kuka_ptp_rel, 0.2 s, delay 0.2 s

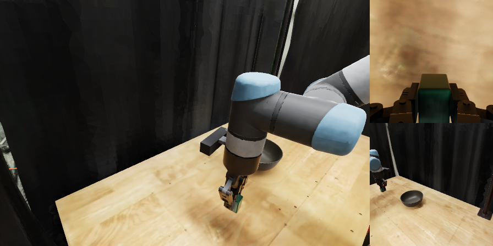R joints -164 -70 116 -136 -90 0, 458 269 83, 0 -1 -100, 28 -96 1, 26. Camera 260 570 471, 71 -52 -47, -58 -81 3

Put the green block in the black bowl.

PTP_REL {A1 -5.19, A2 -0.71, A3 -1.05, A4 1.74, A5 -0.01, A6 -5.19}
GRIP(0.0)
